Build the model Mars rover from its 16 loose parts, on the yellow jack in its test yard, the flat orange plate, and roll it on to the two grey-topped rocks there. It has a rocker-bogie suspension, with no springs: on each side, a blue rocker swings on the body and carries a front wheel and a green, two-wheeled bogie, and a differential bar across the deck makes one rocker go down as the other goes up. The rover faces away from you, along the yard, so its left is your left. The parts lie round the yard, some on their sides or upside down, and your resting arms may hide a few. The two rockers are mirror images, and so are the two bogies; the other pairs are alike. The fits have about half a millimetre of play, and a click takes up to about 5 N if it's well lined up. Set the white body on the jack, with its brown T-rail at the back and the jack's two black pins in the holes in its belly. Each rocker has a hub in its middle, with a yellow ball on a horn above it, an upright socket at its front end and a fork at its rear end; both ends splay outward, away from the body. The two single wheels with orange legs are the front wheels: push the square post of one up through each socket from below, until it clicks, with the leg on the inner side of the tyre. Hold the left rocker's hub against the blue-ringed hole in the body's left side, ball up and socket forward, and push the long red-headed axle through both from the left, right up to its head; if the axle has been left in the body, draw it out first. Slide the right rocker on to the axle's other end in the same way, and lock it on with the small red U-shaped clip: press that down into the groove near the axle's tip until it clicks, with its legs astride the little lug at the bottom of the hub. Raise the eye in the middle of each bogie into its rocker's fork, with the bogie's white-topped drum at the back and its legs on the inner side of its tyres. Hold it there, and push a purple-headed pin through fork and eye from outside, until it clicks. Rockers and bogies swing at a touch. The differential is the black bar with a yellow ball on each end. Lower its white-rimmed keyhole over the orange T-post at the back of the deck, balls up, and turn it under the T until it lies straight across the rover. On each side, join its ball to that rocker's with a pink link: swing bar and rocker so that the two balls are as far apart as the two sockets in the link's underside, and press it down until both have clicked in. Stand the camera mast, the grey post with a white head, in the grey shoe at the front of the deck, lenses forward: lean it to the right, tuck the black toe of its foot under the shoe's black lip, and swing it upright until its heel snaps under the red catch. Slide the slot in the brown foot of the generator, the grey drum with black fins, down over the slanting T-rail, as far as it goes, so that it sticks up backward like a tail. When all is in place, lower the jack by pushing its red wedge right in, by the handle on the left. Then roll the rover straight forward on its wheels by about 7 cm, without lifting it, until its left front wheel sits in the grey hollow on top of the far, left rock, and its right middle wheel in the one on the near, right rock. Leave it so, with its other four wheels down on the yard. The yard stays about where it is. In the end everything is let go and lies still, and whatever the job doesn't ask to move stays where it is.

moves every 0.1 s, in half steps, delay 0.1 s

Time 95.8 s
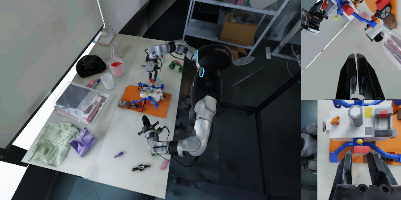C558 R500689404498579439404515523019e544655447 L489688345469507595434570473000e544659295

hold
hold
hold
hold
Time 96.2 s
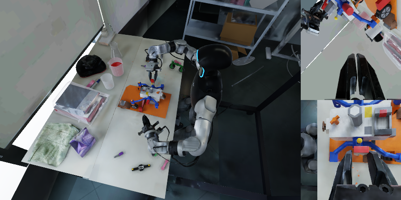C558 R500689405497579439404515524019e544655447 L489688345469507595434570473000e544659295

R500506500
R502508499
R502510499
R501510498
R503508497
R503508497e502490501
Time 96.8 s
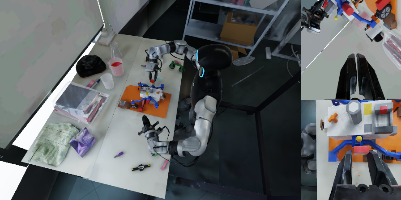C558 R500691405497579439404516525019e544655447 L489688345469507595434570473000e544659295

R502506493e501488502
R502506493
R502508491
R499506490
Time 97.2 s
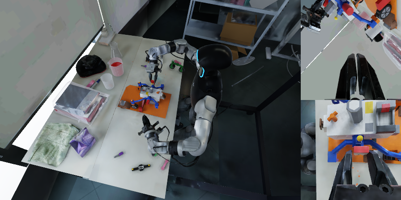C558 R501692405497579439404515525019e545654448 L489688345469507595434570473000e544659295

R500506492
R502508493
R503508495
R505510495
